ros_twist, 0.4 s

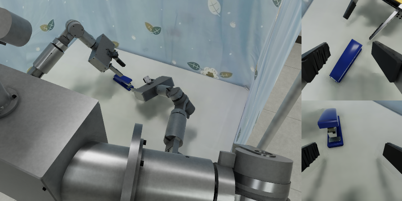R 597 38 44, 41 71 -56, 86 -50 0, 96. L 591 141 116, 19 -61 -77, -96 -29 0, 60. Camera -243 -385 1065, 58 26 -77, 41 -91 0

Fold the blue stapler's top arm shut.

finished: true
